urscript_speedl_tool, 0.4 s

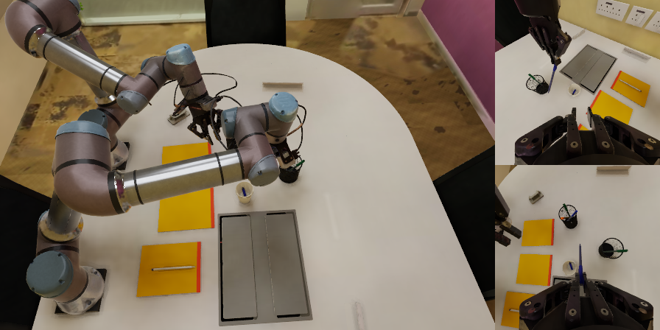R 54 884 613, -12 98 13, 99 11 10, 9. L -117 866 688, 27 90 -33, -77 0 -64, 26. Camera 1142, 0 83 56, 100 0 0

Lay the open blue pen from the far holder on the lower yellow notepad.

speedl(in_tool([0.061, -0.149, 0.002, 0.08, 0.36, -0.80]), a=5) # right
rq_move(255) # right
speedl(in_tool([0.000, 0.000, 0.000, 0.00, 0.00, 0.00]), a=5) # left
rq_move(180) # left
